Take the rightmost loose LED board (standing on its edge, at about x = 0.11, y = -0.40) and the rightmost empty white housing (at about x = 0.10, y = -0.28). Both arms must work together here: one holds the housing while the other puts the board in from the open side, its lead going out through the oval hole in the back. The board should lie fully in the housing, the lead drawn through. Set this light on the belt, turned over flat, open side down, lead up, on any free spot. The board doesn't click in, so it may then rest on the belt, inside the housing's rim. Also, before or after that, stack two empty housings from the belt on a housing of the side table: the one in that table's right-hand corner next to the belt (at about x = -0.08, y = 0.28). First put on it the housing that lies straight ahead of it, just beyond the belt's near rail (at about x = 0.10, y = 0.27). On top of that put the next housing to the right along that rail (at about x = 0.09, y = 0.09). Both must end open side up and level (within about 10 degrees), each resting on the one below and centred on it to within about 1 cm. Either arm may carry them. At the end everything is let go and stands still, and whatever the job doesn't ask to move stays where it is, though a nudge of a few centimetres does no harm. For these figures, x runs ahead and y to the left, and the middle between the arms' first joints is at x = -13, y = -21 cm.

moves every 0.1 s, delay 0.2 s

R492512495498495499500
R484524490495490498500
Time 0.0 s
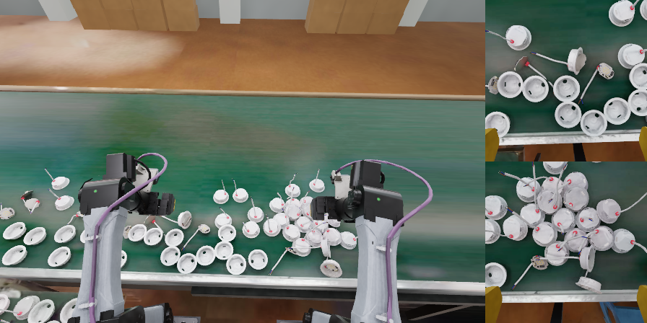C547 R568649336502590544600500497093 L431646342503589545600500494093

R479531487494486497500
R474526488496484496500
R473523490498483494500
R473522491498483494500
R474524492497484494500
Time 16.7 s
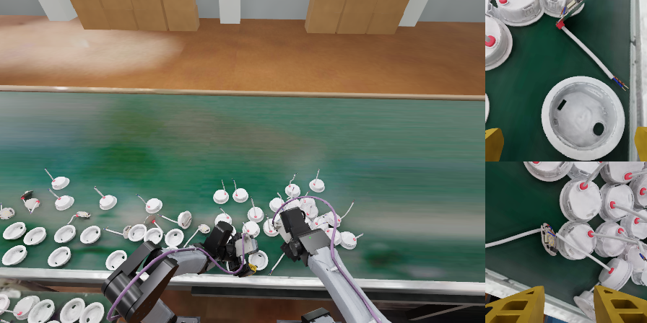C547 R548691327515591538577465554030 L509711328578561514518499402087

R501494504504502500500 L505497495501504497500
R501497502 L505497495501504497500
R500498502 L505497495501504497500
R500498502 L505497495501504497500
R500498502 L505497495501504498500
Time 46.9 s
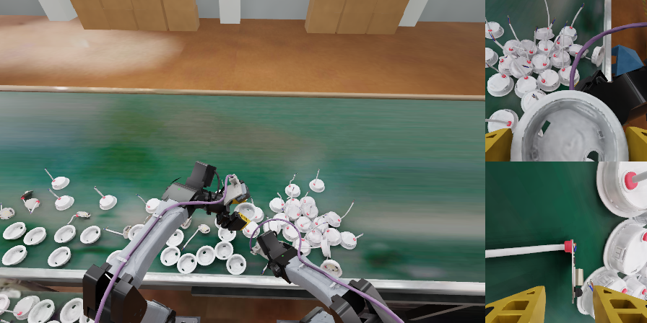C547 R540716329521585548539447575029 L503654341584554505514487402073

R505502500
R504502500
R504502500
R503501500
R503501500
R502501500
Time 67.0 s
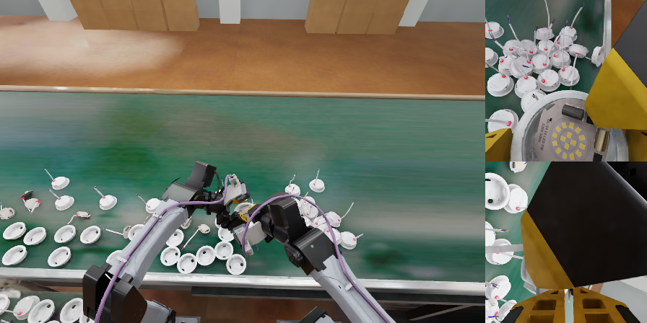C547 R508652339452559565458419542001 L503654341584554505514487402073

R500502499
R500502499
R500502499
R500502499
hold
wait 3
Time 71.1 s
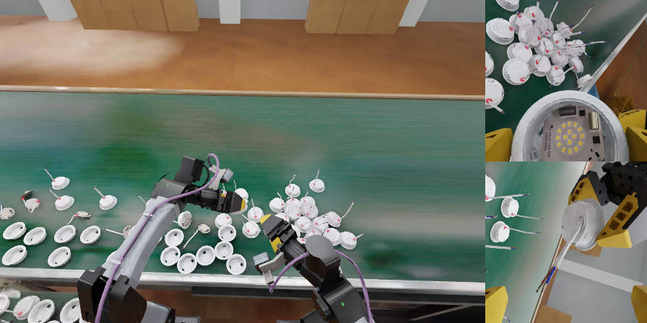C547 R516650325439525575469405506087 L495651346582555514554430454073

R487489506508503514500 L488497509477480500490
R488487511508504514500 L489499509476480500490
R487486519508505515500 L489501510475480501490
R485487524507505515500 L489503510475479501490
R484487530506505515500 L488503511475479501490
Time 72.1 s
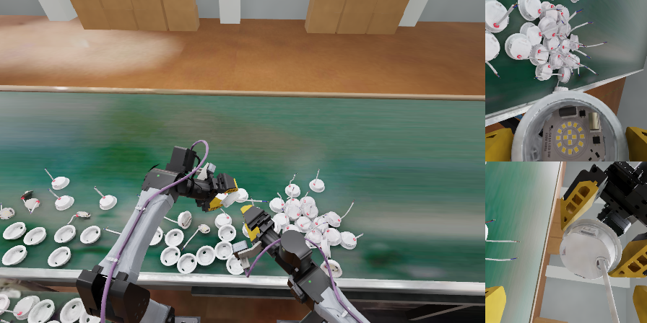C547 R501653339436511576485401502087 L489646349578560519557420518073

R500471514508503512500 L494505506490492502490
R500473512507502511500 L495505506492493502490
R499475512506502509500 L495505506493494502490
R499477510506502509500 L495505506494495503490
R499477509506502508500 L495504506495496503490
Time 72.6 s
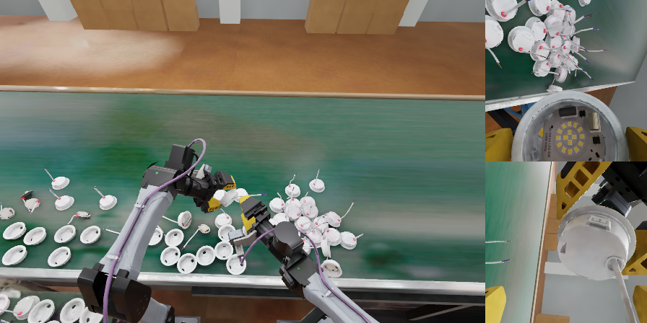C547 R500652345438506578491400500087 L488646349577561519554422531073

R500478507506501508500 L495504506496496503490
R500479508505501508500 L495505505497496503490
R500480508505501507500 L496505505497497503490
R499481505505501507500 L496505505498497503490
R500481502505500507500 L496505505498497503490
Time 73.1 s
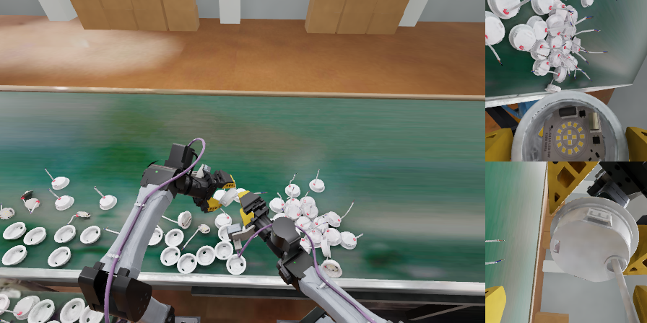C547 R499651349439504579493400499087 L487645349577562518554423534073

R500481500505500507500 L496505505498497503490
R501482499505500506500 L496505505498498503490
R500483499504500506500 L496505505498498503490
R501483499504500506500 L496505505498498503490
R501483499504500506500 L496504505499498503490
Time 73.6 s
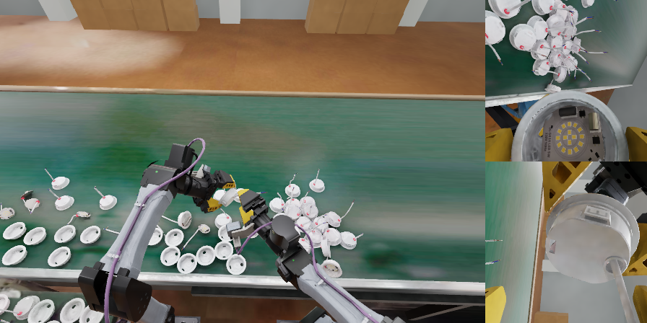C547 R499650350439503579493400499087 L487646349577562518554423535073

R501483499504500506500 L497504505499498503490
R501483499504500506500 L497504506499498503490
R501483499504500506500 L496504506499498503490
R501484499504500505500 L496504505499498503490
R501488499504500504500 L497504505499498503490
R501492499503500503500 L497504506499498503490
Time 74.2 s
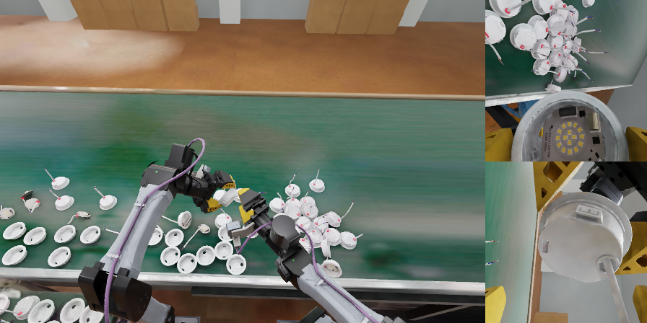C547 R499648350439500579496400497087 L487646349577562518554423535073

R501495499 L496504506499498503490
R500498499 L496504506499498503490
R500499500 L497504506499498503490
L497504505499498503490
L496504506499498503490
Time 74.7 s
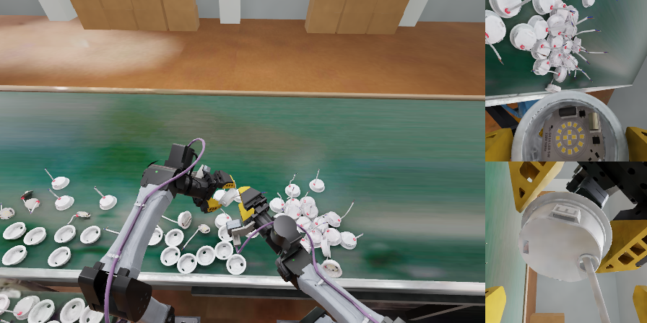C547 R499646350439497579498400495087 L487646349577562518554423535073

L497504505499498503490
L497504505499498503490
L496504506499498503490
L496504506499498503490
L497504505499498503490
R500502500 L497504505499498503490
R500502500 L497504505499498503490
R500497499504500494478 L497504505499498503490
R500492499509500488478 L497504506499498503490
R499487498513500483465 L497504505499498502490
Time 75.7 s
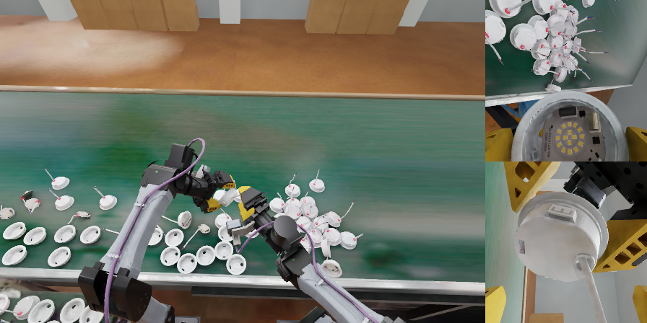C547 R499645350439496579499400494079 L487646349576562518554423535073

R499484497515500480477 L498504503
R499487496515500479468 L498503502
R500490496515500478479 L498503502
R500495496510499483488 L498503502
R501499496506499488500 L498503502
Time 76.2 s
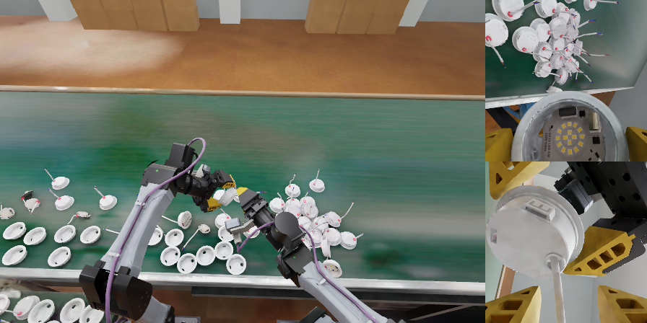C547 R499639350439493579481405477025 L487646350575563519554424535073

R501501496503499492476 L498503502
R501501496501500494476 L498503502
R501500496501500496491 L499502501
R500495495502499498500 L499502501
R500495495 L499503501
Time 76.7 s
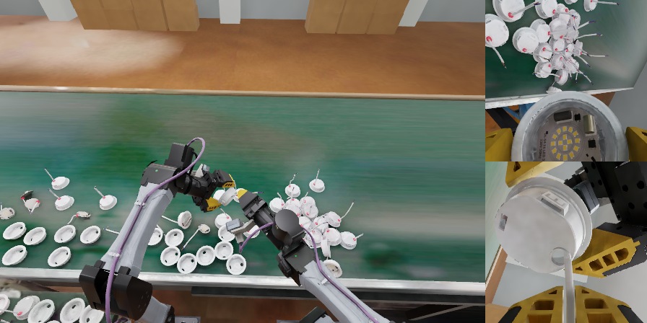C547 R499639350438496578473407474003 L487646350575563519554424536073

R500495495 L499502501
R501498494498500503498 L499502501
R503502494493502507498 L499502501
R504505494489503512498 L500502501
R506508494486504515498 L500502501
R506509494485505518498 L500502502
R506510494483505520498 L500502502
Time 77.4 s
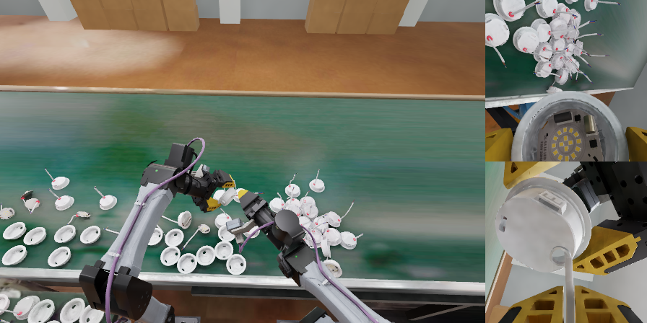C547 R500640350439497579480404481003 L487646350575563519554424536073

R506511495482504521498 L500502502
R506511495482504521498 L500501503
R506512495482504521498 L500501503
R506513495481504521498 L500501503
R506515494480504521498 L500501503
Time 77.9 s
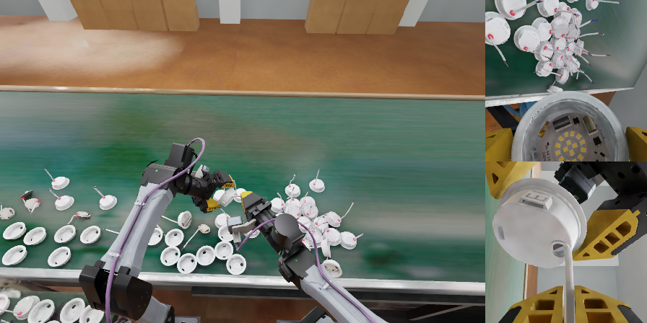C547 R501642349444498583503400499003 L486646350575563518554425537073

R507516493480503521498 L500501503
R507518492480503521498 L500501503
R507519492480503520498 L500501503
R505517493484502515498 L500501503
R505517493485502514498 L500501503
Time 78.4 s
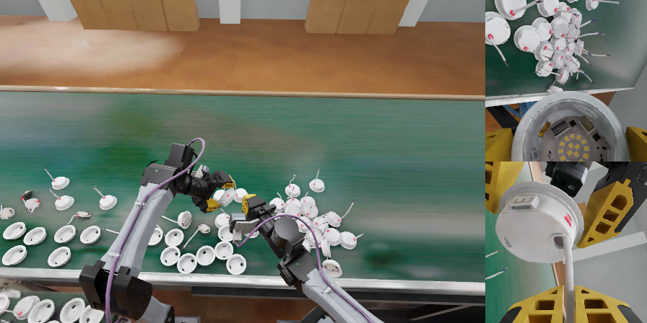C547 R503645348446501584528406519003 L486646350575563518554425537073

R505517493485502513498 L500501502
R505517493486502513498 L500500502
R505516493487502511498 L500500502
R505516493487502511498 L500500502
R505514494490502507498 L500500502
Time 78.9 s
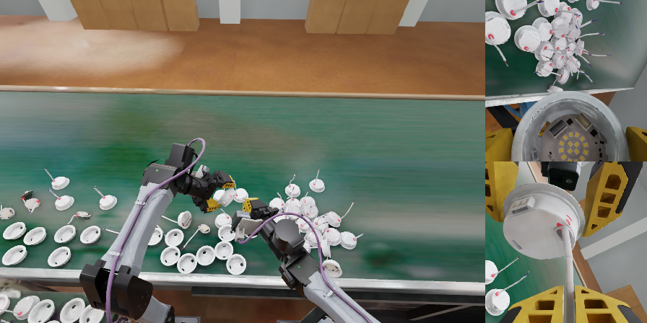C547 R503648347446504584543415531003 L487647350575563518555425537073

R504512495493502504498 L500500502
R503510496495502502498 L500500502
R503510496497502501498
R503509496497502500498
R503509496498502500498
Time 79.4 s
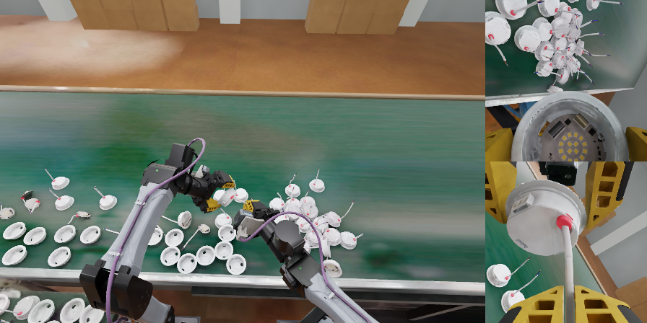C547 R503649346446506584548420536003 L487647350575563518554425537073

R503509496
R503509496
R503509496
R503509496
R503508497
R502507499 L499500501
R501506500 L498500502
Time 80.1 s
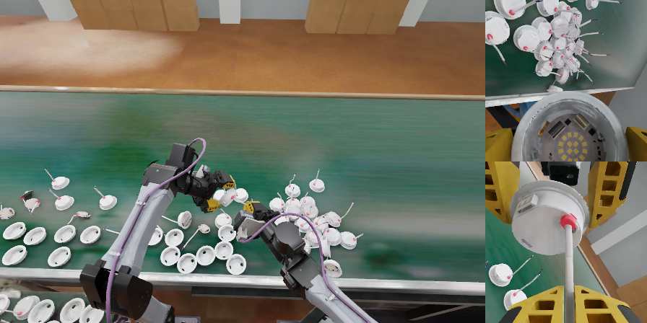C547 R504650345447506585549421536003 L487646350575563518555425537073

R501507501 L498500502
R501507501 L498500502
R501506501 L498500502500499500521
R501506501 L498500502500499500521
R501506500 L498500501500500500515
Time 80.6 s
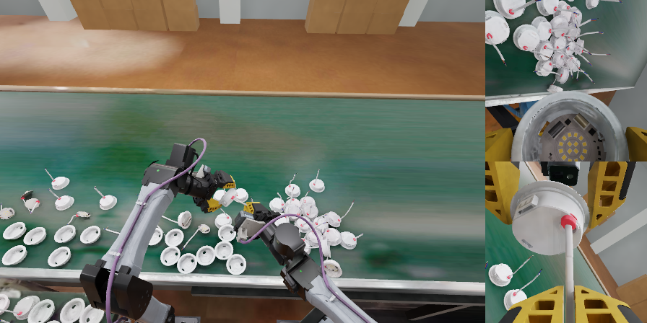C547 R504650345447506585550421536003 L487647350575564518555425536077

R501504501 L501501495
R500503501 L502501493497502499500
R500503501 L502501492496502499500
R500503501 L495493482496502500500
R500503501 L487485471496502500500
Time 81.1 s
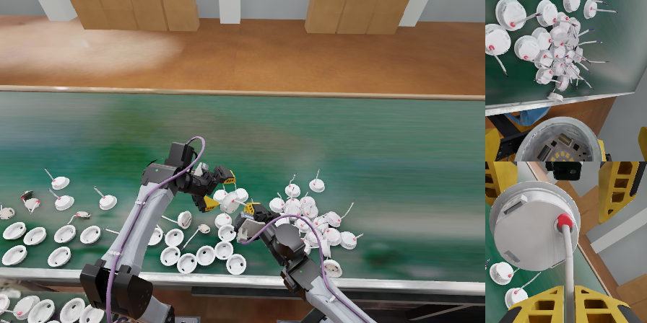C547 R504651345448506585549421536003 L486646353574564522555424535092

R503505499497499496498 L474486467497502503500
R505506497495499493498 L464486463499502506500
R505506497495499492498 L471488464499504506500
R506505496495497489498 L472497469499505508500
R508503496495497487498 L471506474499506509500
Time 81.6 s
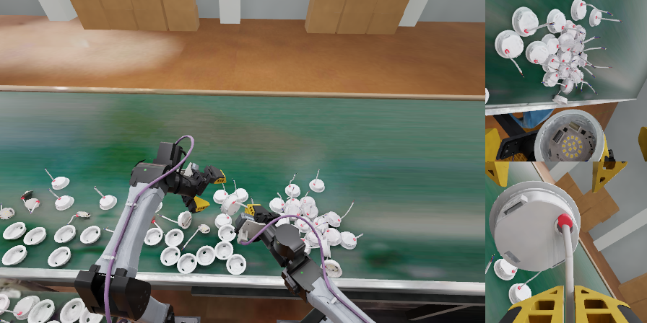C547 R505653343448511585547421539003 L475645351570567526557426537092

R509501495494496485498 L465512478499505511500
R507502493494494484498 L463516479498505511500
R507507493492493483498 L466520479497506511500
R507511493491492482498 L467524479495506511500
R506514493491492482498 L468528479494507511500
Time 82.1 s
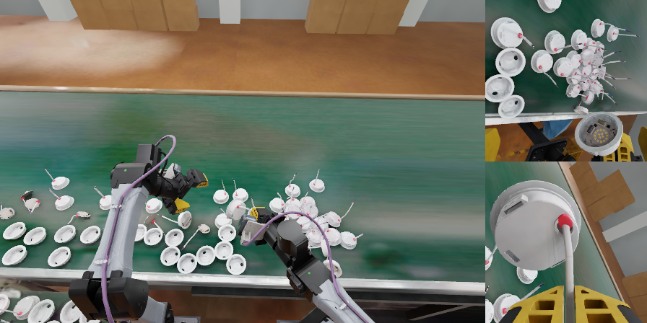C547 R510656342450526583534418546003 L460648351559574531566433534092

R505514493491492482498 L468529480493507511500
R504515493490492482498 L468530480492507510500
R504517495490492482498 L469531480491507510500
R505518496490492482498 L469531478491507510500
R505519496490492482498 L470530478491507509500
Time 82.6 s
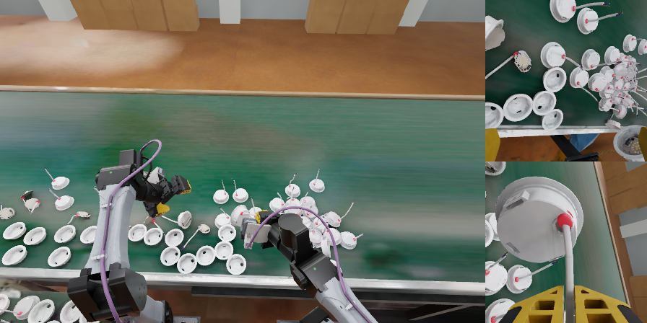C547 R513660340454544577516419556003 L443657352546583532576444533092

R504518496489492482498 L470529477491507509500
R504517496489492482498 L470529478491507508500
R504516497490493483498 L471528479491508508500
R506517497490494482498 L471528480492508508500
R507518498490494482498 L471528480492508508500
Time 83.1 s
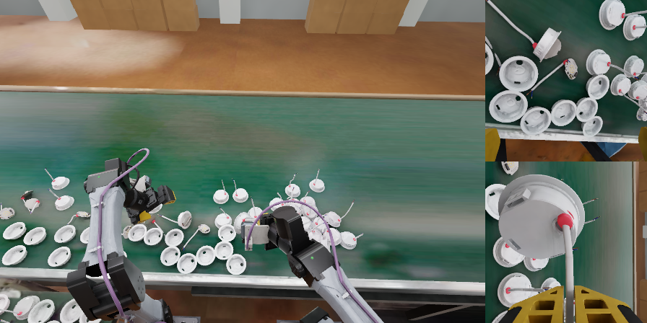C547 R515667338460561568496425566003 L427667349534590527584458535092

R507518498490494482498 L472528480492508507500
R507518498490495481498 L472527479492508507500
R507518498490495481498 L472528479492508507500
R507517498490495481498 L473528478492509506500
R506518497490494481498 L473528477491509506500
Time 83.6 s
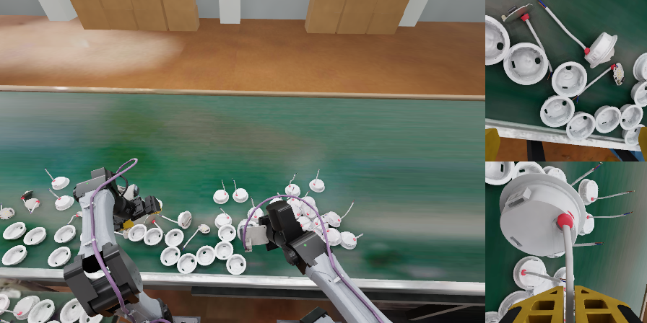C547 R518673338470575559480435573003 L411677345522595522590472534092

R506518497489494480498 L474528476491509505500
R506518497489494480498 L475528475490509505500
R507518497489494480498 L477528474490509504500
R508519495489494480498 L477529473490509504500
R508519495488495480498 L478529472490509503500
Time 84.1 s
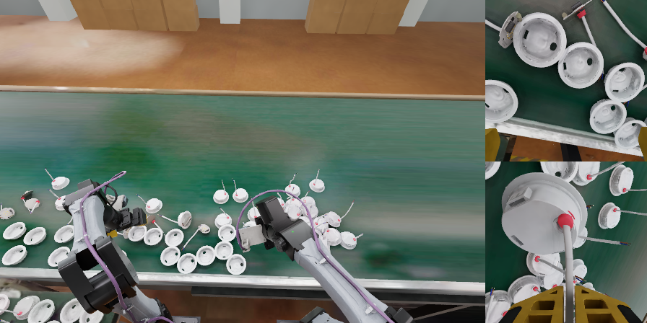C547 R519679339484586549465448578003 L396687340511598515594485532092

R508519495488495480498 L479530472490509503500
R508519495488495480498 L481530472490509503500
R509519494488494480498 L483531472489509502500
R509521494486494477498 L485534473490509501500
R510522494485494475498 L488536475490509501500
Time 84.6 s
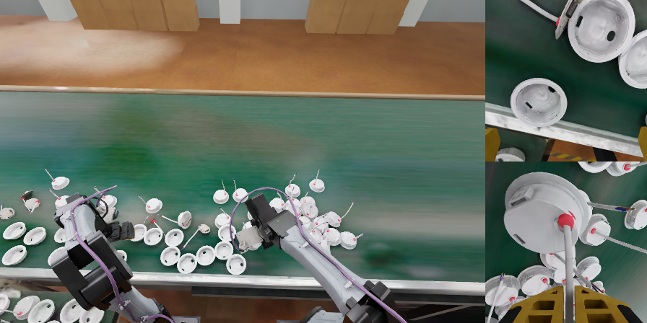C547 R520685339499592540454464581003 L383698332502600507596496528092

R509518494487494479498 L496528479492508499500
R512519492486494478498 L503520486493507498500
R513520491485494476498 L507514490495506497500
R512523492483493473498 L511510491495504495500
R512525490483493472498 L514509490495504494500
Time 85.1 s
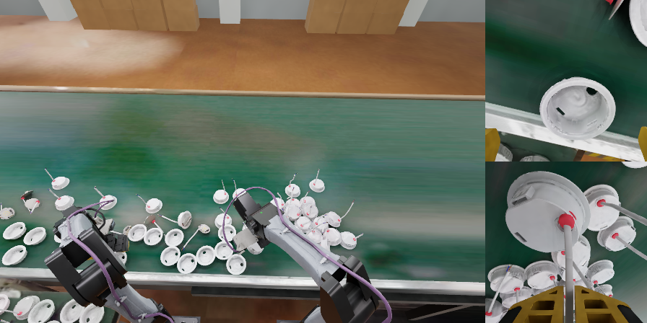C547 R520692340516594530445483582003 L376707328496600503597504524092

R514518489485494476498 L515506490495503493500
R515513489487495480498 L516504489495503493500
R515509489489496484498 L517504489495503493500
R514509490489496485498 L517504488495503492500
R512511489489496486498 L517504488495503492500
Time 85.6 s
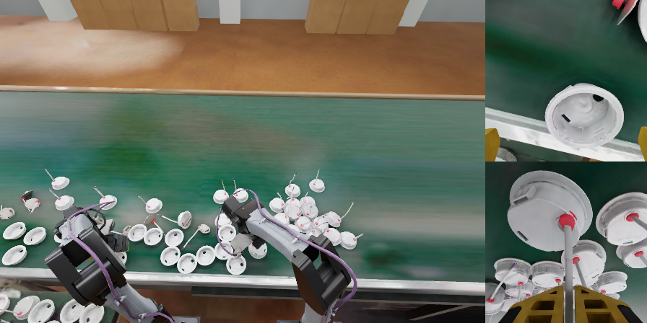C547 R520699340533592522441502580003 L376708329495600503597505523092

R511510489489496487498 L517504488495503492500
R511510489490497488498 L518504489495502492500
R511509490490497489498 L518504489495502492500
R511508490491497490498 L516504490495502493500
R511506490491497490498 L516503491495502493500
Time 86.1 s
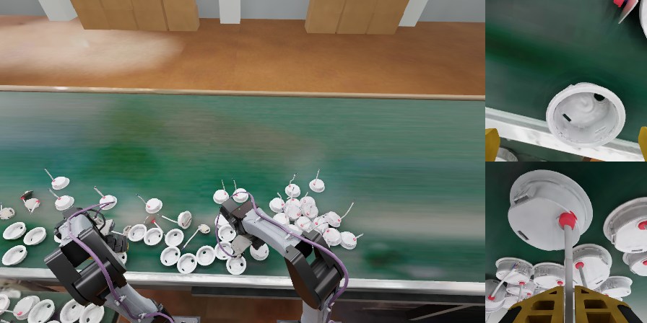C547 R521702340537591520440507580003 L376708328495600503597505523092

R511505490491497491498 L516503491495502493500
R511505490491498491498 L516503491495502493500
R510505489491498491498 L516503491495502493500
R510505489491497491498 L516503491495502493500
R511505490491497491498 L516503491496502493500
R511504490491497491498 L514502491496501494500
R511504490491498491498 L511501492497501495500
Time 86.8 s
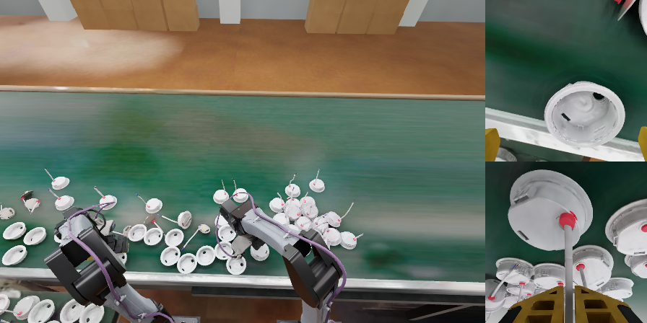C547 R521703340538590520440507579003 L376709328496600501598503522092

R511504490491498491498 L509500494497501496500
R511504490491498491498 L509500495498501497500
R511504490491498491498 L509500496498501497500
R511504490491498491498 L508500496498500497500
R510503490492498492498 L507500496498500497500
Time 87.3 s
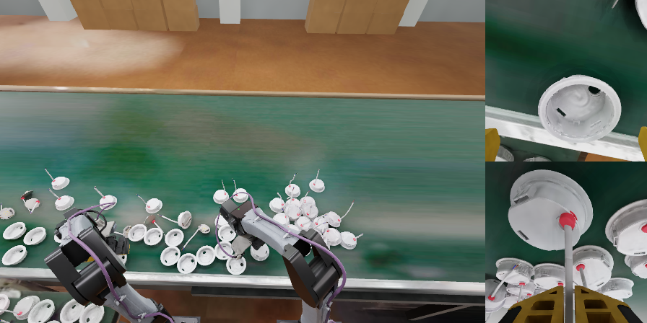C547 R521703340538590520440508579003 L377709327498600500598502521092

R509500490493498494498 L507500496498500497500
R507498492495498496498 L507500496498500497500
R506497493496498496498 L507500496498500497500
R506497493496499497498 L507500496498500497500
R506497493497499497498 L506500496
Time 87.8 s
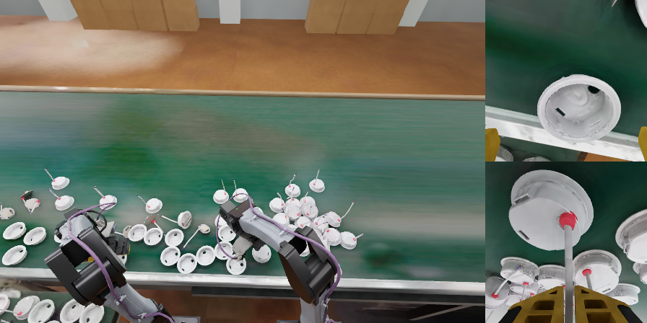C547 R522704339542589516439514578003 L378709327498600500598502521092

R505497493497499497498 L504500497
R505497494497499497498 L503499499
R505498493497499497498 L502500500
R505498493496499497498
R505498493496499497498
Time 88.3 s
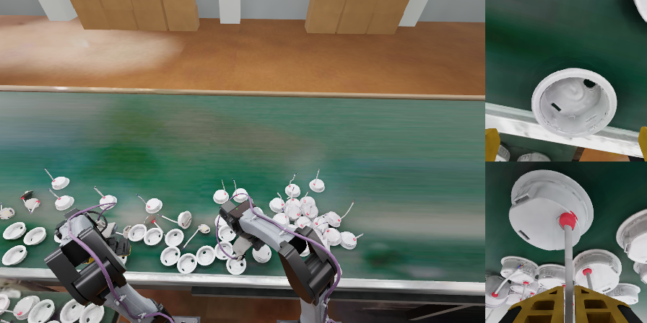C547 R522704339542589517439514578003 L379709326500600498598501521092

R505498493496499497498
R505498493497499497498
R504504494497499497498 L503509501
R502509494497499498498 L504516501
R501511495497499498498 L504518502
R502514495497499498498 L499518506
R502515495 L495514510504500504500
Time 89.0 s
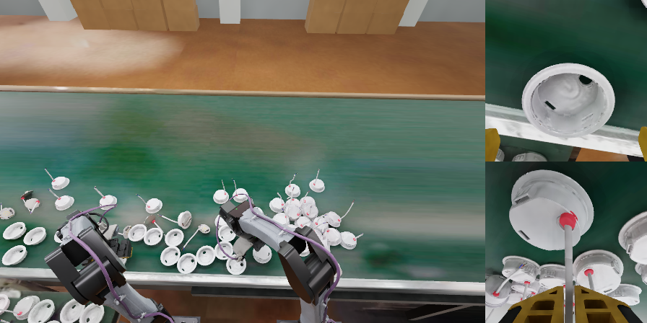C547 R522705338543589516439516578003 L381713323503600495598498521092

R502515496 L493513510504500504500
R501513496 L494510510504500504500
R500513496 L493508510504500504500
R500514496 L494507509504499504500
R501515495 L494507509504499503500
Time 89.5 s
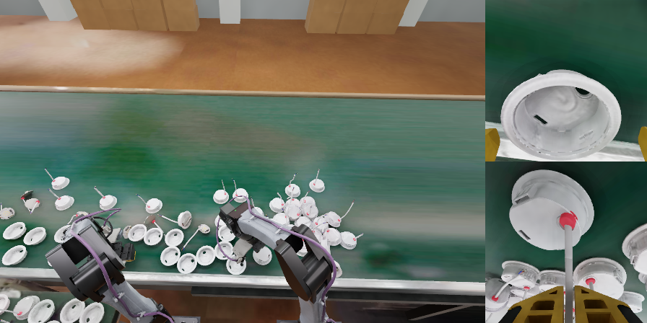C547 R522707338544589515439517578003 L381717324503600495598498521092

R501515495 L495506508503500503500
R501514495 L495504508503500503500
R500512496 L495502508503500503500
R501510496 L495501508503499503500
R501508496 L495501508503499503500
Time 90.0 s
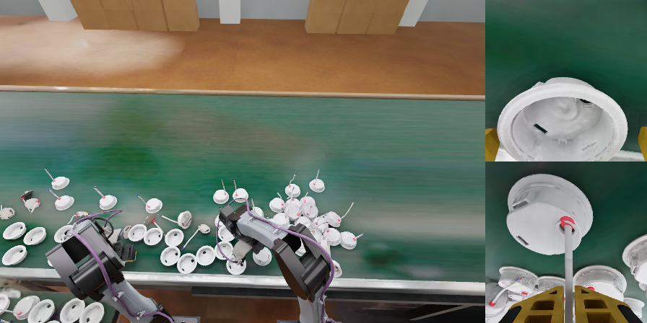C547 R522710338544589515439517577003 L381719324503600495598498521092

R502508496 L496501507503500503500
R502508495 L496501508503500503500
R502508495 L495501507503500503500
R502507495 L495501507503499503500
R502507496 L495501507503499503500
R502507496 L495501507503499503500
R502507496 L495501507503500503500
R502507496 L495501507503500503500
R502507496 L496501506503500502500
R501506496 L497501506502500502500
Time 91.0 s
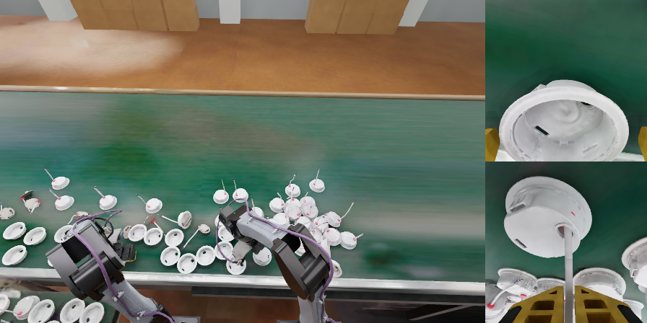C547 R522711338544589515439517577003 L381719324502600496598499521092

R501504497 L498501505
R500502498 L498501505
L498500505
L498500505
L498501504
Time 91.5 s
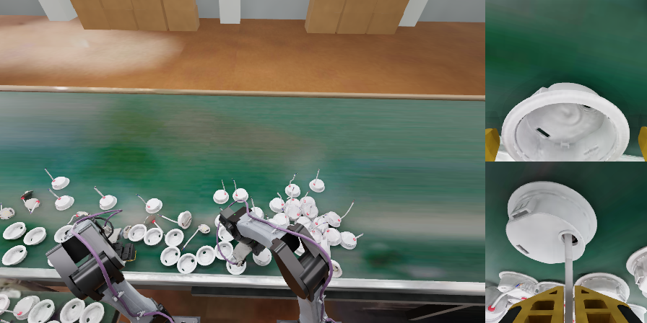C547 R523712337544589514439518577003 L381719325502600496598499520092

L497501504
L497501504
L497500504
L497500505
L497500505
L497500504
L497500504
R499500500500500500534 L497500504502499502468
R499500500500500500534 L497500504502499502468
R500500500500500500523 L497500504502499502482
L497500505502499502489
L497500505502499502489
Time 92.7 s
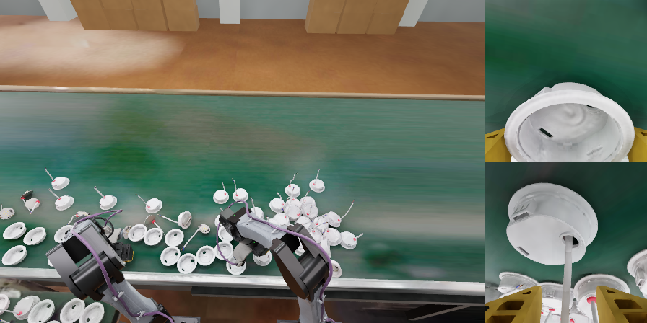C547 R522712337544589514438518577035 L381719325502600496598499520072

L498500504502499501489
R497490497500502501500 L498488502
R494480494501503503500 L498476501
R495471494502508506500 L496466490
R497463495503512510500 L493456480
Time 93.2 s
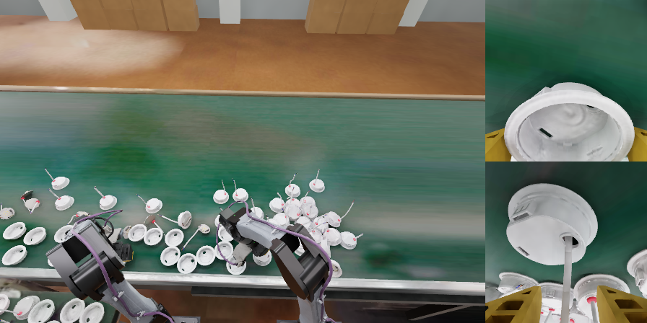C547 R522712336545588514439518577035 L381719325502600496598499521072

R500460497504515514500 L491457469503500502490
R504461497504516515500 L489464460502501502490
R507468498503515514500 L493474461
R509471498502516513500 L497485457500503500490
R509472498502515514500 L500491454500504499490
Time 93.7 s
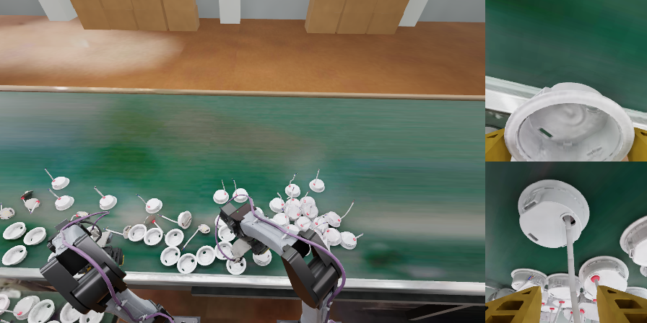C547 R522703335536592514448507585035 L376708314499600499597501524072

R509473498503515514500 L499492456500504499490
R509472499504515514500 L497494457501504500490
R510473498503516515500 L496497458501505501490
R510476497502514514500 L497499461501504501490
R513475497503516515500 L494503466502505502490
